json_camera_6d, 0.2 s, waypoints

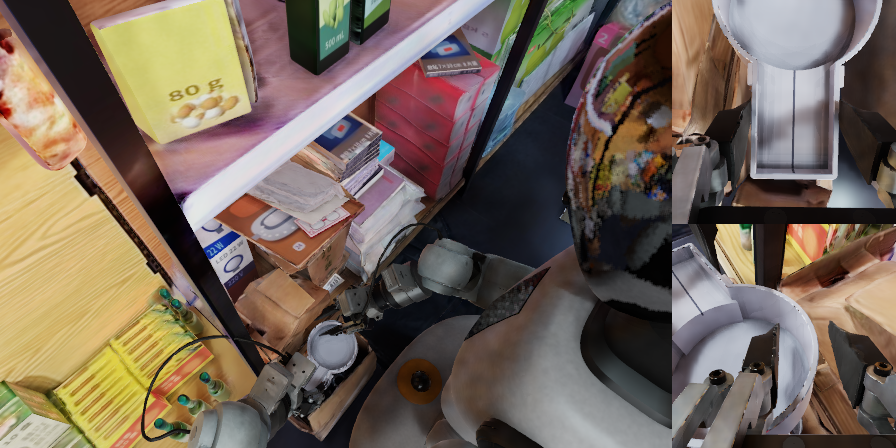R -32 214 906, -78 47 42, -30 -86 41, 31. L -49 304 868, 33 4 94, 82 49 -30, 53. Camera 1118, 0 -53 -85
{"right": {"position": [-0.032, 0.214, 0.906], "rotation": [-0.551, -0.193, -0.812, -0.299, -0.863, 0.408], "gripper": 0.031}, "left": {"position": [-0.049, 0.304, 0.868], "rotation": [0.475, -0.871, -0.123, 0.818, 0.489, -0.304], "gripper": 0.053}}

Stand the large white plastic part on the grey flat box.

{"right": {"position": [-0.035, 0.216, 0.911], "rotation": [-0.548, -0.193, -0.814, -0.291, -0.868, 0.402], "gripper": 0.032}, "left": {"position": [-0.049, 0.304, 0.868], "rotation": [0.475, -0.871, -0.123, 0.818, 0.489, -0.304], "gripper": 0.011}}
